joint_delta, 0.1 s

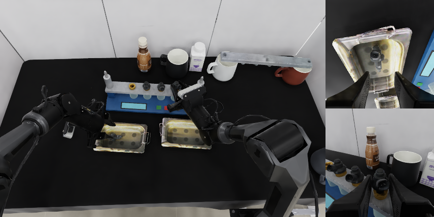R joints 24 112 -44 1 -56 -1, 447 -104 109, 91 40 -13, 40 -92 0, 27. L joints -17 97 -63 -27 51 -77, 309 133 70, 5 -41 -91, 97 -20 15, 38. Camera -1 -10 755, 49 -5 -87, -7 -100 2

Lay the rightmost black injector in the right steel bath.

R501459488500500508473 L475439549513415568501
